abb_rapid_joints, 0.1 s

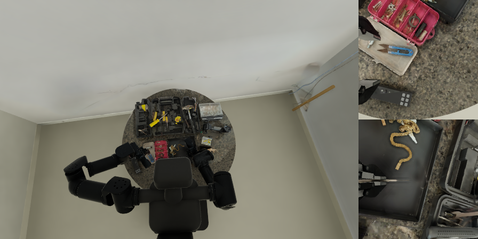R joints 17 -10 21 -121 -9 75 -7, 288 -111 22, 39 15 -91, 37 -93 0, 4. L joints -43 73 -89 -129 -33 9 -66, 238 239 115, -7 -5 -100, -60 80 0, 69. Camera 71 -38 1400, 33 0 -95, -5 -100 -1
T_ROB_R: MoveAbsJ [17.4,-10.3,21.4,-121.0,-8.8,74.8,-7.3], vmax, fine, tool0;
T_ROB_R: g_MoveTo 4.3;
T_ROB_L: MoveAbsJ [-43.4,73.4,-88.9,-129.3,-32.6,9.0,-65.6], vmax, fine, tool0;
T_ROB_L: g_MoveTo 69.0;

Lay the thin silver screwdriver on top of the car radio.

T_ROB_R: MoveAbsJ [18.3,-11.8,20.6,-126.3,-12.6,76.2,-9.6], vmax, fine, tool0;
T_ROB_R: g_MoveTo 0.0;
T_ROB_L: g_MoveTo 70.0;
